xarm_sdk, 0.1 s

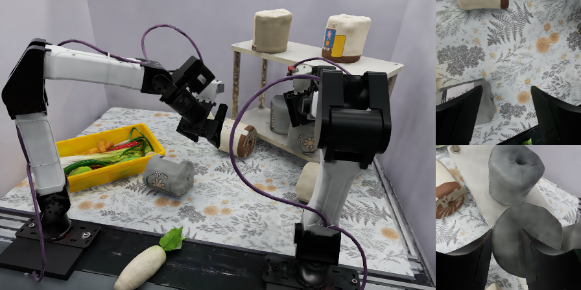R 429 -265 194, 88 29 -37, 39 -89 24, 40. L 267 -15 173, 59 -33 -74, -40 -91 9, 74. Camera -446 -198 597, 84 18 -52, 21 -98 0
right.set_servo_cartesian([429.4, -264.6, 193.8, 147.1, -63.9, 53.6])
right.set_gripper_position(372)
left.set_servo_cartesian([267.2, -15.0, 172.7, 172.9, -42.0, -18.7])
left.set_gripper_position(688)

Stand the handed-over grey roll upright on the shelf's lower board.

right.set_servo_cartesian([446.1, -264.5, 186.3, 141.6, -62.9, 58.6])
right.set_gripper_position(0)
left.set_servo_cartesian([255.5, -2.3, 168.1, 193.8, -38.5, -35.3])
left.set_gripper_position(692)
